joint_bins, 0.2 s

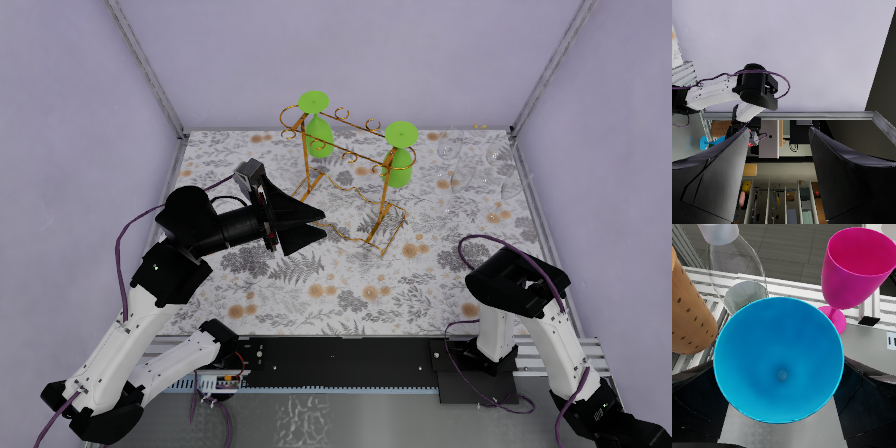R joints -143 66 30 20 23 6, -326 -468 164, -94 -21 -26, -22 98 0, 78. L joints -34 47 66 -19 35 -91, 129 57 432, 36 -93 -1, 1 -1 100, 56. Camera -169 19 940, 50 1 -86, 1 -100 -1

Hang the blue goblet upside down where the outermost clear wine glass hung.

128 124 131 121 127 129 175 128 128 128 128 128 128 154
